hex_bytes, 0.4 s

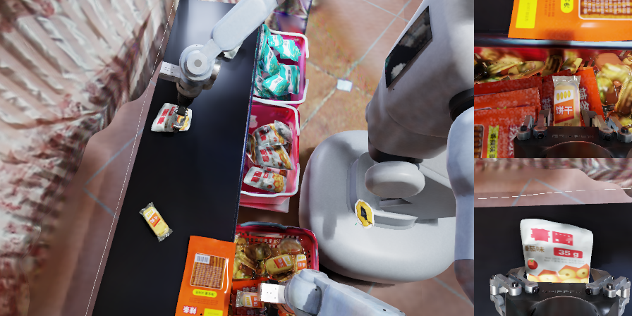R -195 989 635, -30 95 2, 16 3 99, 100. L 56 1073 80, -35 94 3, 9 1 100, 49. Camera 1002, 0 90 45, 100 0 0

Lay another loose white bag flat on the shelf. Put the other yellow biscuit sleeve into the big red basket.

7EF8018168008008000007FC8028008007EB7F67A5
